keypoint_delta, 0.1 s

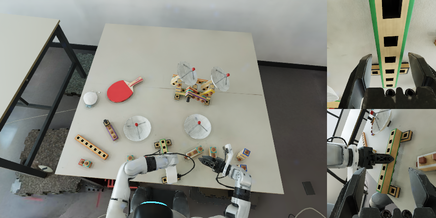R 197 898 216, -83 29 49, 48 80 35, 57. L 30 1001 234, -8 96 26, -98 -2 -22, 50. Camera 1050, 1 88 47, 100 -1 0

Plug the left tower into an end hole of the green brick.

R524474482510533519539525516 L501483497497500496506500499
